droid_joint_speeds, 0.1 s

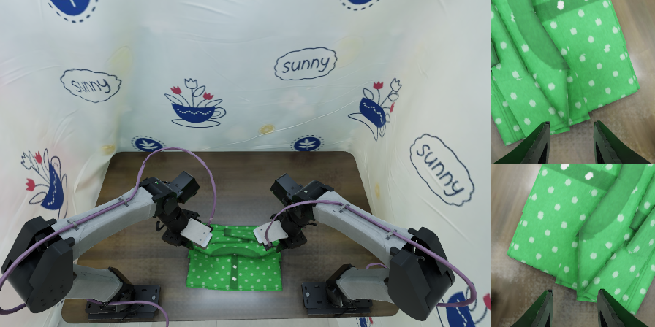R joints 37 77 50 -63 -23 -76, 128 -132 113, -23 32 -92, 91 40 -9, 31. L joints -38 83 53 -60 24 76, 141 114 105, -25 -32 -92, -90 43 9, 31. Camera -97 -17 880, 55 -3 -83, -2 -100 3

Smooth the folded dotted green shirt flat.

[0.08, -0.01, -0.03, 0.04, 0.00, 0.06, 0.65, -0.08, 0.04, 0.03, -0.01, -0.04, 0.00, 0.65]
